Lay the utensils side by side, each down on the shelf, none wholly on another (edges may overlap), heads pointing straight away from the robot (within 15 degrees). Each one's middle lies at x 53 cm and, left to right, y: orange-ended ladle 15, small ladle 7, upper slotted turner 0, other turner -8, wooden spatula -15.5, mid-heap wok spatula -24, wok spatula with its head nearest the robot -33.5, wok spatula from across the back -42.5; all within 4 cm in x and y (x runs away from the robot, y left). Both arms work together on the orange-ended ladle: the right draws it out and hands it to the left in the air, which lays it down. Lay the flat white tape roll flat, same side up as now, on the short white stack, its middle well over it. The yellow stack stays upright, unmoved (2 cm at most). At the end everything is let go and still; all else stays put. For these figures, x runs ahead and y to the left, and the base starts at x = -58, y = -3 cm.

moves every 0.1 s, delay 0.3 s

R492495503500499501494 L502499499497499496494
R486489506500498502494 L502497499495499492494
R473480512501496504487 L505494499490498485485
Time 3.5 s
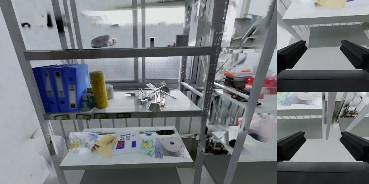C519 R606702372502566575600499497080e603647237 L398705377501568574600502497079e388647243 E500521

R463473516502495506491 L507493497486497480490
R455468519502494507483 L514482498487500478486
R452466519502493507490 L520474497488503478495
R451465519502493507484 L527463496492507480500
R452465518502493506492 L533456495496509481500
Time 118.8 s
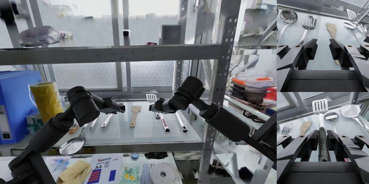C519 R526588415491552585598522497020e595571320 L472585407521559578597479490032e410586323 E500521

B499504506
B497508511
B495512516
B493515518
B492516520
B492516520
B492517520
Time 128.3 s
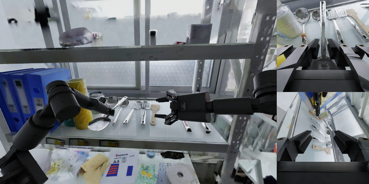C519 R519561368433534566514418556056e646547298 L460581396520564574594507468021e401581320 E500521

L514493512512525506490
L514494507513524507490
L515496500514523508490e490507496
L515497494515522508490e493509495
R496503506e496495501 L516497491516522507490
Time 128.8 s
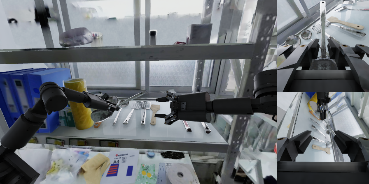C519 R520561369433533566514418556056e646545297 L468577407552552567562531428021e389585318 E500521

R492506512e492497505 L516497490517522508490
R489508514 L515498490517522508490
R487508515 L515498490516522508490
R487509515 L515497490515521508490
R487509515 L515496490515520507490e508492504
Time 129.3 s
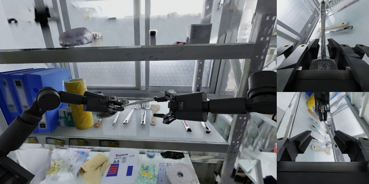C519 R518562372433533566515418556056e644544298 L477576403571543555520562424021e384587316 E500521

R487509516 L511496493511514505490e510495504
R487509516 L508497495507509503490
R488509514 L504498498503505502490
R489508512
R494504506
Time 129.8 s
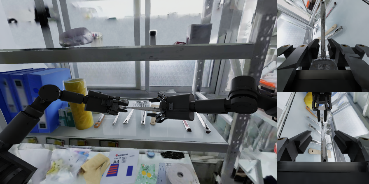C519 R512566381433533566515418556056e637547303 L483575399582541540487581442021e385584317 E500521

R498501501 Le503504500
Le503504500
hold
hold
hold
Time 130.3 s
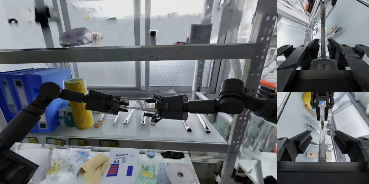C519 R508569385433533566515418556056e633549306 L484574398583542538485581443021e386582317 E500521

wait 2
R495503505
R489506510
R486508512
R486508512
R486507512
R487507511
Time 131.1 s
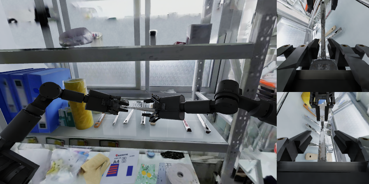C519 R506570388433533566515418556056e630550307 L484574398583542537485581443021e386583317 E500521

R488506509
R490505509
R494503505499500499460
R498502501499500499460
R500500500500500500460
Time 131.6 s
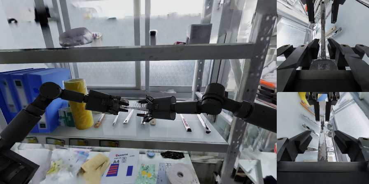C519 R499574394433533566515418556056e623553310 L484574398583542537485581443021e386583317 E500521

R500500500500500500473
R500500500500500500480
R500500500500500500480
R501500500500500500480
R500500500
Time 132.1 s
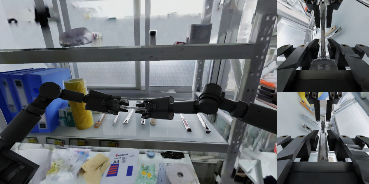C519 R498575394433534566514419556021e621553311 L484574398583542537485581443021e386583317 E500521

R500500500
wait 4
L500500500501500500529
L500500500501500500529
R507502506 L496495495500500500527
R515505513 L492492489500500500509
R523504519495506506490 L490491488
R526503521490511511490 L491491489e498504498
R525501521488514513490 L495495494e503505499
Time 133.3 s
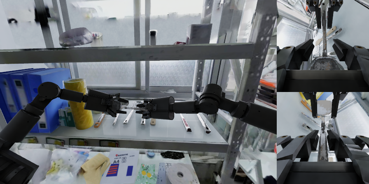C519 R500575396433534566513418556021e622554311 L483573397583541538486581444049e386583317 E500521

R523499520485516516490 L499499498
R523499520485516517490
R523499520485516517490
R523500519485517516490
R523501518485518515490
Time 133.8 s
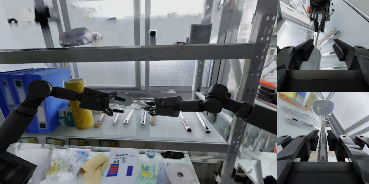C519 R512576406441534573545439565021e625557310 L480569393583541538486581444049e385584317 E500521

R524504515487519513490e491506503
R524507512488520512490e488506504
R525511510488522510490 Le506504500
R527513508489524508490 Le507504500
R528515505490525506490
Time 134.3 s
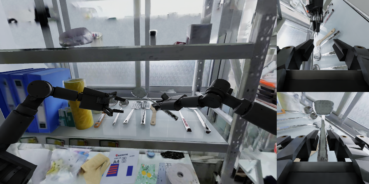C519 R526578415457540581580475554021e622559311 L480569393583541538486581444049e385584317 E500521

R528517503490525505490
R526517502491523504490
R523516502492521504490
R515515502494515503490
R509514501496509501490
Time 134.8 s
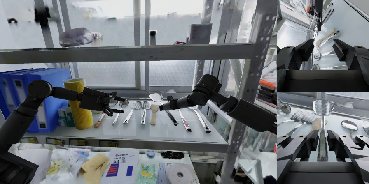C519 R541587418489553584599495516021e612558314 L480570393583541538486581444049e386585317 E500521

R504513500498504500490
R500513500e499512501 Le506503500
R500507500500500500519e500510501 Le506503500
R500503499500501501519
R500501499500501501518
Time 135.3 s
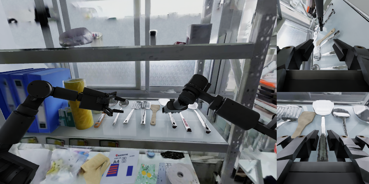C519 R548594419504559580600499496021e604558315 L480569393583541538486581444049e386585317 E500521

R500500500500500500506
hold
hold
hold
hold
